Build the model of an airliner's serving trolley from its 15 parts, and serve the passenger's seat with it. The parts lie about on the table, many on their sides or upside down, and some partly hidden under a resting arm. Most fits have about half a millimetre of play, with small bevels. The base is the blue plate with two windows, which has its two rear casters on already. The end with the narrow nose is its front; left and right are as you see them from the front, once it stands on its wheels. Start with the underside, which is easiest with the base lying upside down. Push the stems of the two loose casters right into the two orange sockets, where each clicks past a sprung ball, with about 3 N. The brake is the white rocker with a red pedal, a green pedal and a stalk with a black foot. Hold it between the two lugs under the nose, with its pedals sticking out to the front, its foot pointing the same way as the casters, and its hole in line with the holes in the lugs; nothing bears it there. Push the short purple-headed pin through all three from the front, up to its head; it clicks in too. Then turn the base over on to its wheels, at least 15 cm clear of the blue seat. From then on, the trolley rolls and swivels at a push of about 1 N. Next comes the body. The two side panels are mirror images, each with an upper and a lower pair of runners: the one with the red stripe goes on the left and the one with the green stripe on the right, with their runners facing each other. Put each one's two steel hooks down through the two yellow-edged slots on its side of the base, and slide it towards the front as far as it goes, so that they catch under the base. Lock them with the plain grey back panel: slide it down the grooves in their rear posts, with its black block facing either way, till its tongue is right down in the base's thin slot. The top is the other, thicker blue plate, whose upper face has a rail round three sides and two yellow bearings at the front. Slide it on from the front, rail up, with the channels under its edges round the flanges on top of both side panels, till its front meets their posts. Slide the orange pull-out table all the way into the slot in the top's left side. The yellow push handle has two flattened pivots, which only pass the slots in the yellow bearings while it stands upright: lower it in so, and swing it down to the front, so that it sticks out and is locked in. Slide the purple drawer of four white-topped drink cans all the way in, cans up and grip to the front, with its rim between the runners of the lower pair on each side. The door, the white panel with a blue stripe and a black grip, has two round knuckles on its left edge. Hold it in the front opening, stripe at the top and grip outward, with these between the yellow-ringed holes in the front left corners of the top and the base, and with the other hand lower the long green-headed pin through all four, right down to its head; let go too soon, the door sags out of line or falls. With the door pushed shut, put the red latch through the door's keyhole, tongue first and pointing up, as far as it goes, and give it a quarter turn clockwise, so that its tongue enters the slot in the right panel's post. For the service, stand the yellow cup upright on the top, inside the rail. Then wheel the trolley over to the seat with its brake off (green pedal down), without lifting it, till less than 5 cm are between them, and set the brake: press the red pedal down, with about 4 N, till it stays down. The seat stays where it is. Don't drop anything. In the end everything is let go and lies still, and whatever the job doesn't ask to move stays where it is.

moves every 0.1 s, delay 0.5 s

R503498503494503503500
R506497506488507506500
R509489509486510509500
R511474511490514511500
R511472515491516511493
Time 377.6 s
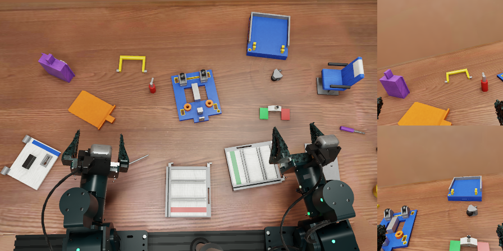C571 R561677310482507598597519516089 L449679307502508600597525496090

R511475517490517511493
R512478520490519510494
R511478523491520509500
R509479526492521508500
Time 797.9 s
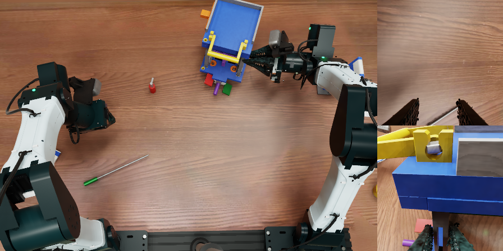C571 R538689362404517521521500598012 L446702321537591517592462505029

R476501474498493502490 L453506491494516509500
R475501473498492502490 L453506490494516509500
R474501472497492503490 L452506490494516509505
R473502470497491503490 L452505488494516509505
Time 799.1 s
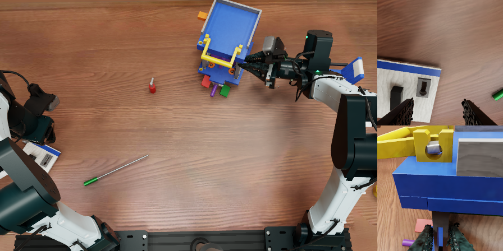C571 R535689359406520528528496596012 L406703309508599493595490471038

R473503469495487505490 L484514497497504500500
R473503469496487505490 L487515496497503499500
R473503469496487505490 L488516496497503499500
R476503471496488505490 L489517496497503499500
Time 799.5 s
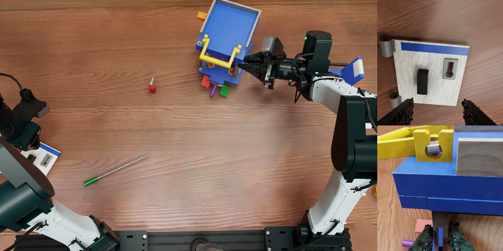C571 R534689359406521529528495596012 L397703306500599487592495462038

R481503475496489505490 L491518494496502498500
R484503476496490505490 L494518493496502497500
R485503478496490505490 L496517493496501497500
R487503480496491505490 L498516495496501497500
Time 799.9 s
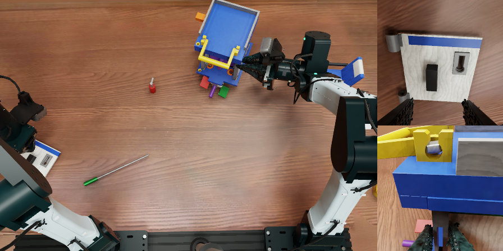C571 R533689358406521528527495596012 L393704305497599486591497459038

R489502481496492504490 L499515495496500496500
R490502483496493504490 L499514496496500496500
R493501489498495503490 L499514496497500496500
R497500494498497502490 L499510497498500497500
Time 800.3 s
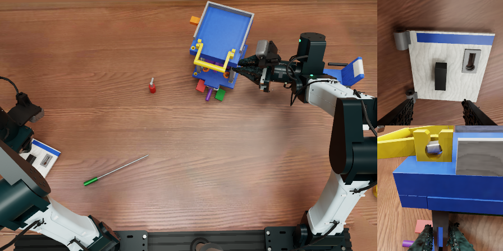C571 R531689356405520525525496597012 L391705305494599486590499457038

L499504499
R503500504 L500502500
R509500511501505498490
R512501514501506498490
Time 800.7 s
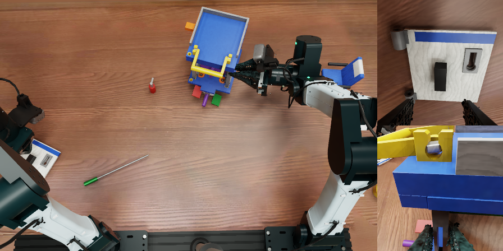C571 R528689352404518519519498598012 L391707304495599484590497456038

R510500512501506498490
R509500512501505498490
R508501511501505498490
R506500509501504498490
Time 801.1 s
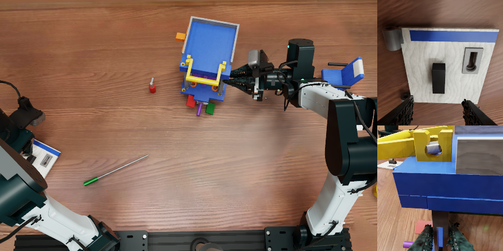C571 R524689347402515511512501599012 L390709303497598483590495456038

R503501508501503498490
R502500506
R501500505
R501500504
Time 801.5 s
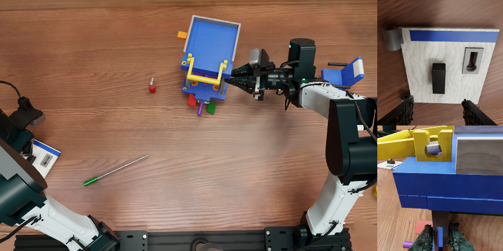C571 R525689348402515513513501599012 L390709303497598483590495456038

R500500502
hold
hold
hold
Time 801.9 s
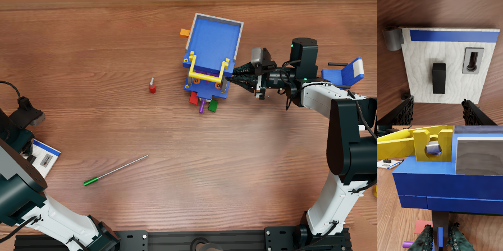C571 R526689349403516515515501599012 L390709303497598483590495456038

L500510499
L499518497
L501523493498499498500
L502517493498500497500
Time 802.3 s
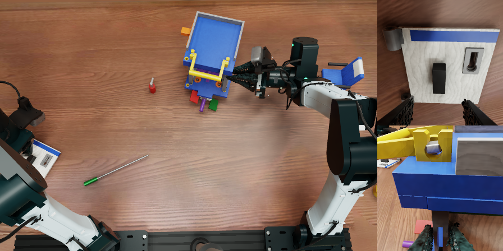C571 R526689350403517516516501599012 L390709303497598483590495456038

L501513495
L501511497
L502511496
L503510496
L502509496
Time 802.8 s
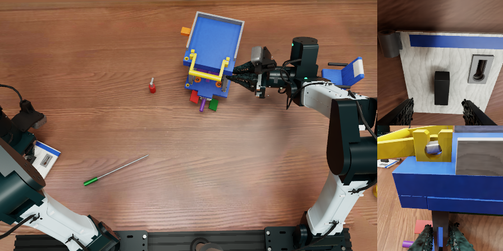C571 R526689350403517516516501599012 L389714303497599483590495457038

L501509497
L501509496
L502508497
L502505497
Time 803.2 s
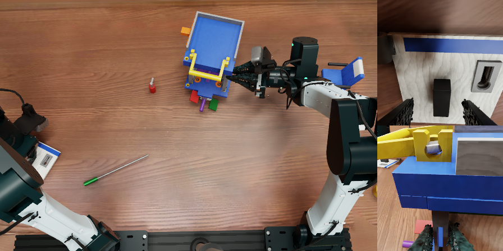C571 R526689350403517516516501599012 L389718302498599483590495457038

L502502498
L502501498
L502501498
L502501498
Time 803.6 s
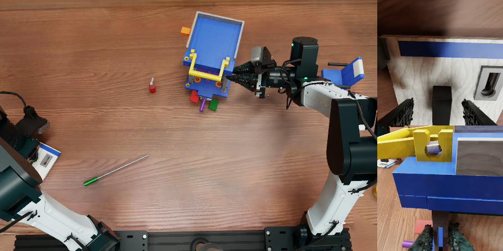C571 R526689350403517516516501599012 L389721301498599483590495457038

L501500499499500500493
L500500500500500500493
hold
hold
hold
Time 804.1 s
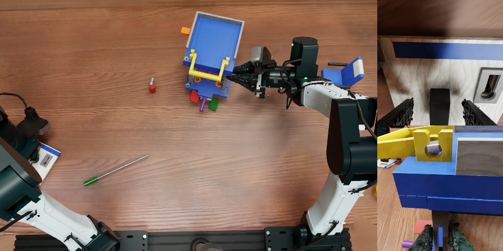C571 R526689350403517516516500599012 L389722301498598483590494457038

hold
L500500500500500500494
L500500500500500500494
hold
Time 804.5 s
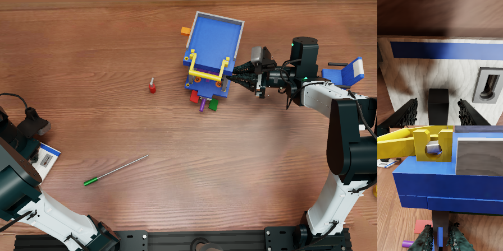C571 R526689350403517516516500599012 L390722301498598483590494457031

hold
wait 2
L500500500500500500481
L500500500500500500481
L500500500500500500492
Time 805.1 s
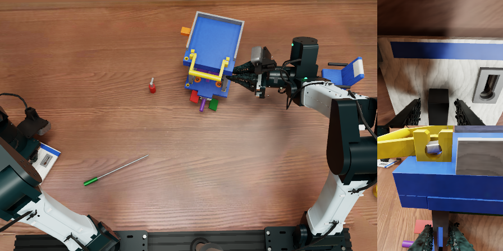C571 R526689350403517516516500599012 L390722301498598483590494457026

L500500500500500500492
L500500500500500500492
hold
hold
hold
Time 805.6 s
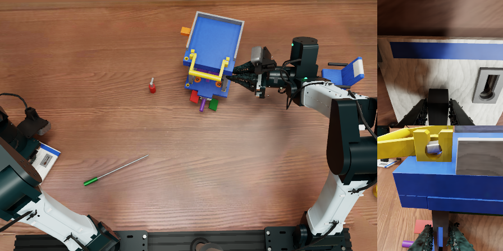C571 R526689350403517516516500599012 L390722301498598483590494457016

hold
L501485500
L503471501
L513459508506500505490
L520450519514500511490
L530451522518499513490
L537461520518499510490
L537472516517497507490
L537475514517497505490
L537473515518497505490
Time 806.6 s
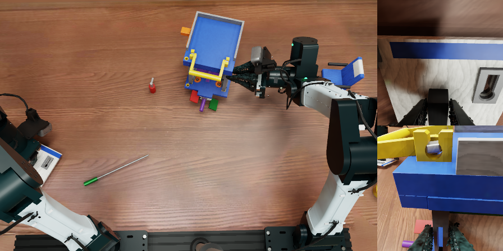C571 R526689350403517516516500599012 L393717299499598481590492456016

L536473515518497504490
L538474515519497502490
L539476515520497500490
L536479513518497499490
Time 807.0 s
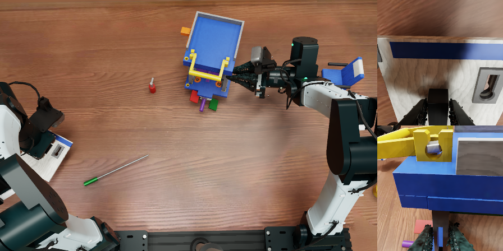C571 R526689350403517516516500599012 L404707305489599499589510455016

L537481512519497498490
L539483512520497497490
L534485509518498497490
L535486510518498495490
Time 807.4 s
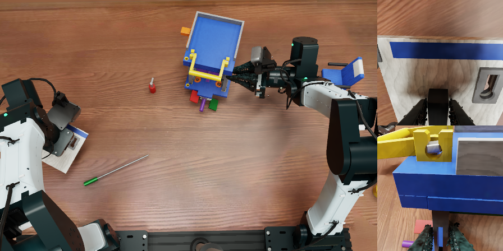C571 R526689350403517516516500599012 L416700309484597516587521456016

L538489511520499493490
L531490508516499494490
L532490506516499492490
L536490509518500491490
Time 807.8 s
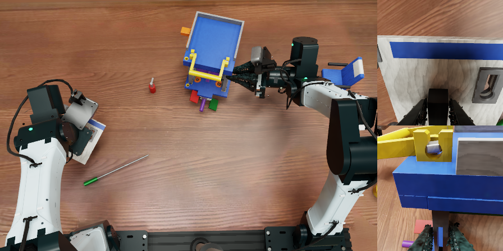C571 R526689350403517516516500599012 L428697313485593534587529460016

L530490506514500492490
L532490506514501490490
L536489509517501488490
L529490506513501490490
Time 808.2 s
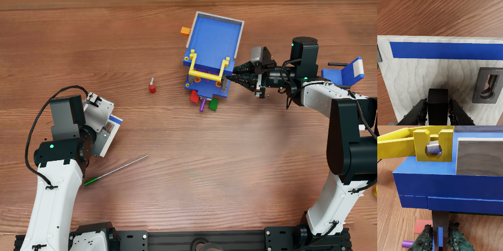C571 R526689350403517516516500599012 L439696316490586551588532464016

L531491504512502488490
L536490508515503486490
L529490505512503489490
L530492503511503487490
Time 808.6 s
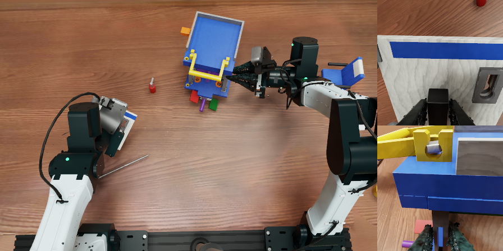C571 R526689350403517516516500599012 L449695319498577564589531466016

L535490506514504485490
L543489508515507483490
L544494506512508482490
L544498505509509481490
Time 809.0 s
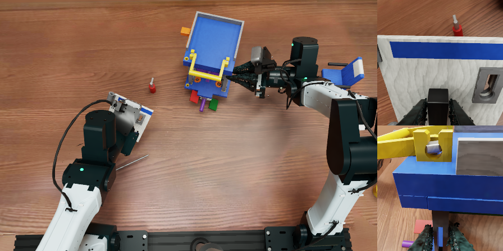C571 R526689350403517516516500599012 L460694322509566575590527466016

L544498504508510481490
L543498503507511481490
L543499503506512481490
L543501504505510483490
